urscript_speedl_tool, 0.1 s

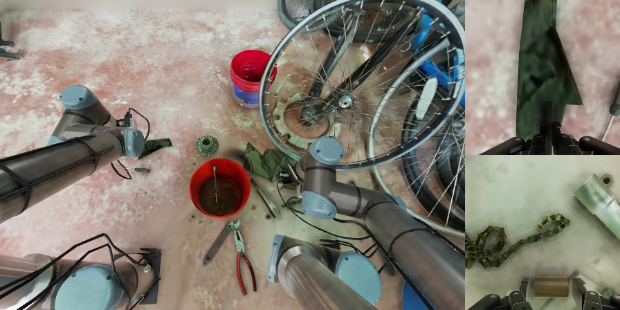R 248 738 214, 0 100 -1, -98 0 21, 55. L -403 729 360, -1 100 -1, 23 0 -97, 9. Camera 758, 3 91 42, 100 -3 0

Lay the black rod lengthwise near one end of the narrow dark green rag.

speedl(in_tool([0.000, 0.000, 0.000, 0.00, 0.00, 0.00]), a=5) # right
rq_move(106) # right
speedl(in_tool([0.000, 0.000, 0.000, 0.00, 0.00, 0.00]), a=5) # left
rq_move(247) # left
